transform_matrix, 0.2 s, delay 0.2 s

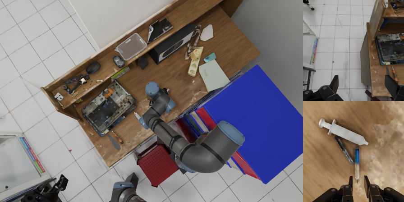R 472 -329 63, 0 0 -100, -77 64 0, 25. L 374 319 420, 48 -3 -88, -1 -100 3, 87. Camera 291 -187 1345, 13 -10 -99, -60 -80 0
right matrix: -0.643 -0.766 0.002 0.472 -0.766 0.643 0.004 -0.329 -0.004 0.001 -1.000 0.063; gripper: 0.025
left matrix: 0.878 -0.011 0.479 0.374 0.005 -0.999 -0.032 0.319 0.479 0.031 -0.877 0.420; gripper: 0.087

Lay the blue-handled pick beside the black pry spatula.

right matrix: -0.640 -0.769 0.001 0.470 -0.769 0.640 0.003 -0.332 -0.003 0.001 -1.000 0.060
